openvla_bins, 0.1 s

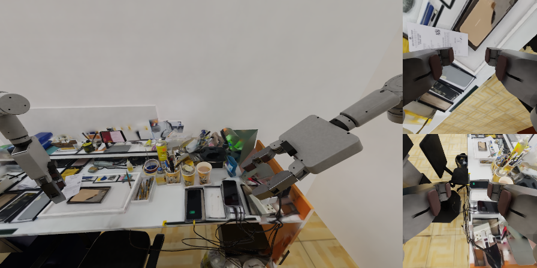R 174 158 475, -71 62 34, -1 -49 87, 101. L -681 284 663, 0 87 49, 62 38 -69, 92. Base. Camera 635, -1 -87 -49

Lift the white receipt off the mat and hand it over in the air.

128 128 128 128 128 128 255 128 129 130 128 128 127 131 128 128 128
